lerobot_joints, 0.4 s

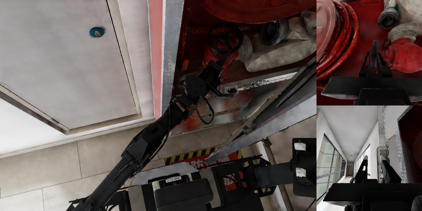R joints 85 48 -33 -70 -11 -12, 39 -195 447, 23 57 79, 92 -39 0, 31. L joints -56 157 -138 -30 3 90, 392 -261 167, 58 -80 17, 10 -13 -99, 14. Camera 51 46 862, 31 -7 -95, -23 -97 0
{"right_j1.pos": 84.8, "right_j2.pos": 48.0, "right_j3.pos": -32.9, "right_j4.pos": -69.5, "right_j5.pos": -10.8, "right_j6.pos": -11.8, "right_grip.pos": 31, "left_j1.pos": -56.3, "left_j2.pos": 157.0, "left_j3.pos": -138.1, "left_j4.pos": -29.6, "left_j5.pos": 2.9, "left_j6.pos": 89.6, "left_grip.pos": 14}

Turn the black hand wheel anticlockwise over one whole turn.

{"right_j1.pos": 84.8, "right_j2.pos": 48.0, "right_j3.pos": -32.9, "right_j4.pos": -69.5, "right_j5.pos": -10.8, "right_j6.pos": -11.8, "right_grip.pos": 32, "left_j1.pos": -56.2, "left_j2.pos": 163.3, "left_j3.pos": -154.0, "left_j4.pos": -20.2, "left_j5.pos": 1.1, "left_j6.pos": 89.4, "left_grip.pos": 29}
